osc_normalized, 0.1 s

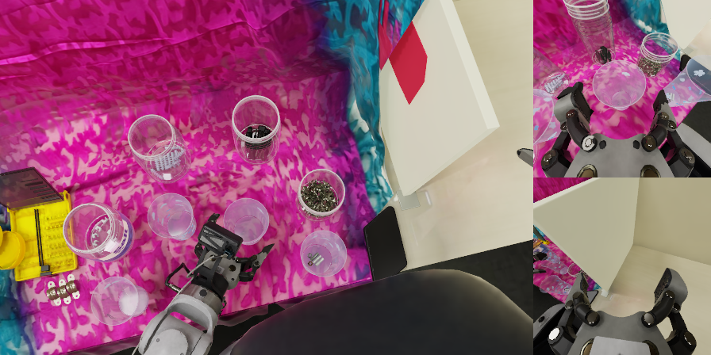R 354 -440 347, 88 39 -28, 40 -92 -2, 121. L 338 47 121, 70 -59 -40, -65 -76 -1, 107. Camera 195 36 1046, 25 -6 -97, -23 -97 0

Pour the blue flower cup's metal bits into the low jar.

[0.000, 0.000, 0.000, 0.000, 0.000, 0.000, -1.00, -0.081, -0.039, 0.090, -0.017, -0.046, -0.045, -0.80]
